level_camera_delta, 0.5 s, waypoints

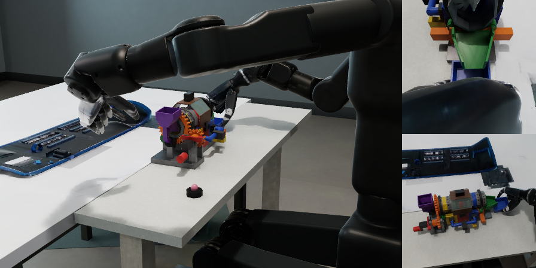R 36 438 1481, -24 77 -60, -93 0 37, 57, tips -34 78 169, -36 152 179, -33 94 115, -52 95 113, -70 99 108. L -153 306 1078, 69 52 49, -67 22 71, 41, tips 3 86 165, 5 148 178, 14 99 111, 32 102 111, 50 107 111. Camera 466, 0 30 95, 100 0 0

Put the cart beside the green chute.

R500500500500500500525t500496500i501510498 L500500500500500500498t500500500i500500500
